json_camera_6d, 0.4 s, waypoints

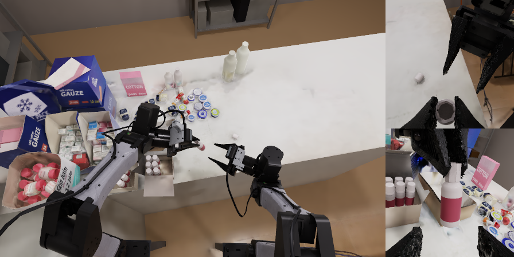R 75 81 759, -90 -33 29, 38 -91 15, 49. L 10 47 734, 92 13 36, 0 94 -35, 17. Camera 878, 0 -44 -90
{"right": {"position": [0.075, 0.081, 0.759], "rotation": [-0.219, -0.244, -0.945, 0.382, -0.912, 0.147], "gripper": 0.049}, "left": {"position": [0.010, 0.047, 0.734], "rotation": [0.383, -0.320, -0.867, -0.002, 0.938, -0.348], "gripper": 0.017}}

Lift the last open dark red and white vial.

{"right": {"position": [0.071, 0.088, 0.761], "rotation": [-0.212, -0.260, -0.942, 0.374, -0.912, 0.167], "gripper": 0.050}, "left": {"position": [0.007, 0.059, 0.728], "rotation": [0.326, -0.268, -0.907, -0.055, 0.952, -0.301], "gripper": 0.013}}
